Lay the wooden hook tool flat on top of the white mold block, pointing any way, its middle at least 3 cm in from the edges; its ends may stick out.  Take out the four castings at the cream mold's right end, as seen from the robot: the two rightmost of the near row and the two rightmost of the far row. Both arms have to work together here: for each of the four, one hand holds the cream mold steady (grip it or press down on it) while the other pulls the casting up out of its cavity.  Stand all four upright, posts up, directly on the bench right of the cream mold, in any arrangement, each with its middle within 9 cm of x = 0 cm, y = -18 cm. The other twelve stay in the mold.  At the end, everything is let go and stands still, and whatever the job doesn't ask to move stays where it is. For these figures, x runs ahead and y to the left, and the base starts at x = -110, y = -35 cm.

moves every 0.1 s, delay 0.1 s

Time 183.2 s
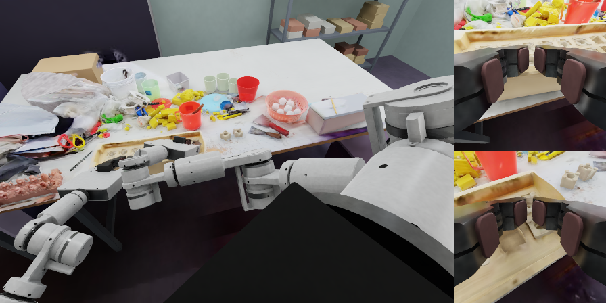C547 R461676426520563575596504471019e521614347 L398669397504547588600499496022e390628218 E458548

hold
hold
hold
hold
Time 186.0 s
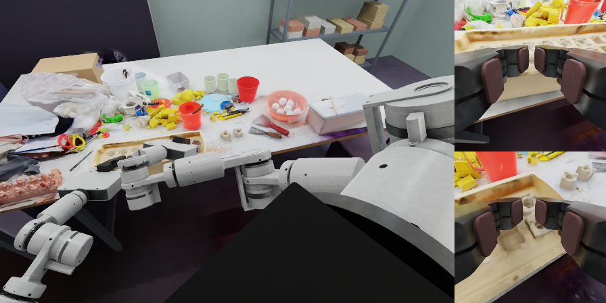C547 R461675425520563575596504471027e521614347 L398669397504547588600499496022e390628218 E458548

R500498500
R500499501
R500501502
Re501496506
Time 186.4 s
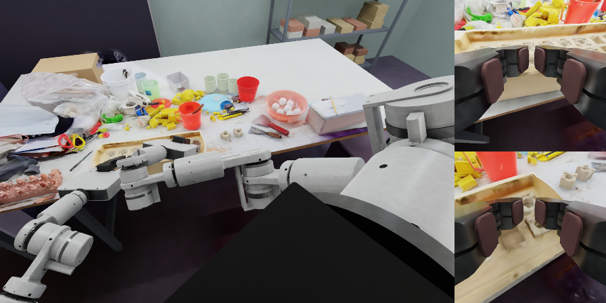C547 R461674425520563575596504471027e521614347 L398669397504547588600499496022e390628218 E458548

R501501501e501496506
R500500503
R500502501
R501502500
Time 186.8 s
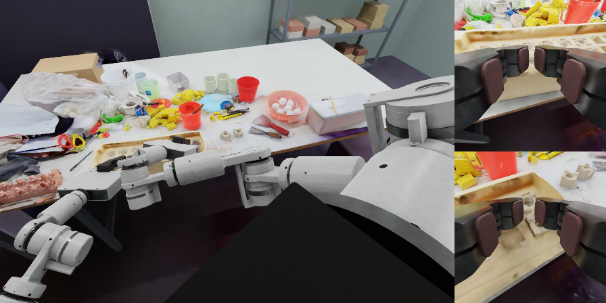C547 R461675425520563575596504472027e521613348 L398669397504547588600499496022e390628218 E458548

R501502500
R500502500
R500502501
hold
hold
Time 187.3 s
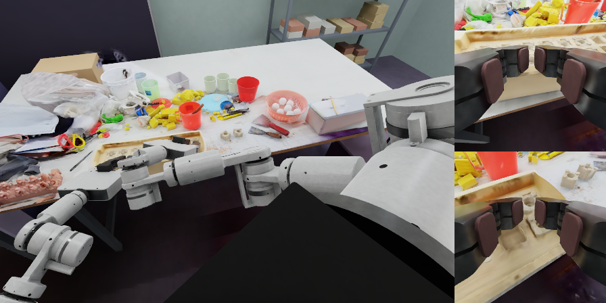C547 R461675425519563575596504472027e521613349 L398669397504547588600499496022e390628218 E458548

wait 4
R500499500
R500497500
R501497499501500502500
R502498498501500503500
R502500499501500502500
R502501500501500502500
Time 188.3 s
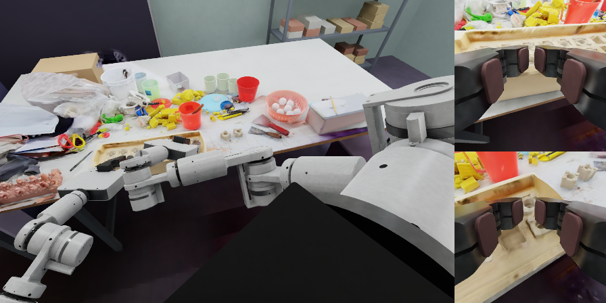C547 R461674425518562576596507472027e523614349 L398669397504547588600499496022e390628218 E458548

R501503500
R501503500
R500501500
R500502500e500497504
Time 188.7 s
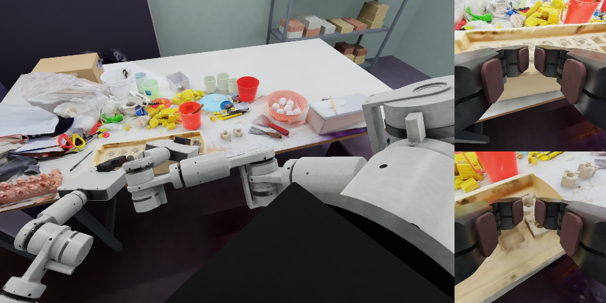C547 R462675425517562576596509472027e524615350 L398669397504547588600499496022e390628218 E458548

R500502500e500497505
R500500501
R500501501
hold
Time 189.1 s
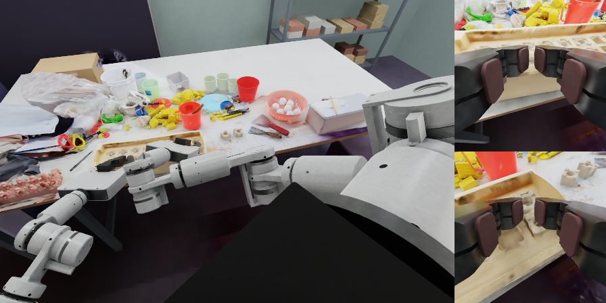C547 R462676425517562576596509472027e524614350 L398669397504547588600499496022e390628218 E458548

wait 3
R500501500499500500495
R500501500499500500495
hold
R501501500
hold
R500501500
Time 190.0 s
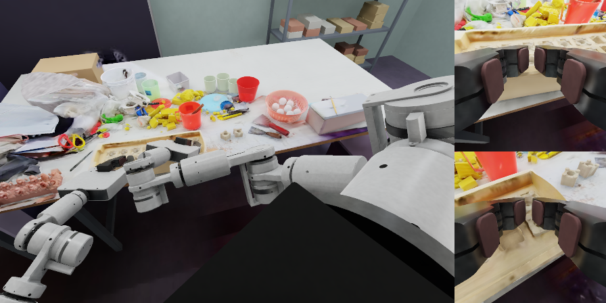C547 R462676425517563576595509471022e525614351 L398669397504547588600499496022e390628218 E458548

R500501500500500500496
hold
hold
hold
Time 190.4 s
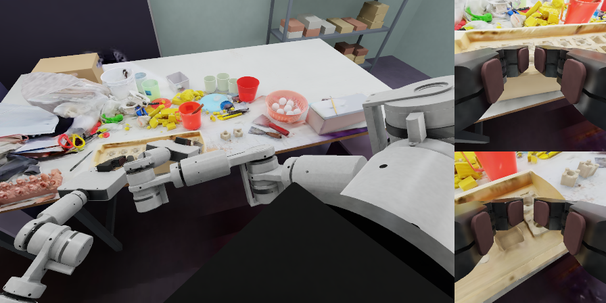C547 R462676425517563576595509472017e525614351 L398669397504547588600499496022e390628218 E458548

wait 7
R499501500
R499501501
hold
R500501501
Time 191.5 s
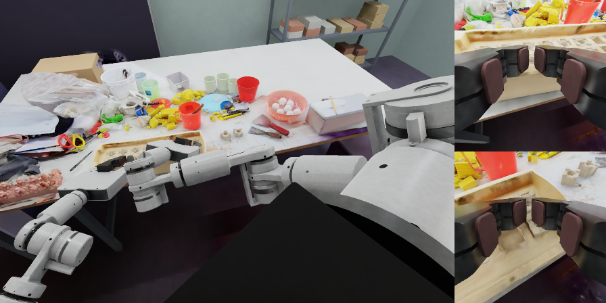C547 R461676425517563576596509472017e525614351 L398669397504547588600499496022e390628218 E458548

hold
hold
hold
hold
hold
R499501501
R500501502
R500501502
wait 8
R500501501
R500501501
R500501501500500500496
R501501502500500500495
hold
hold
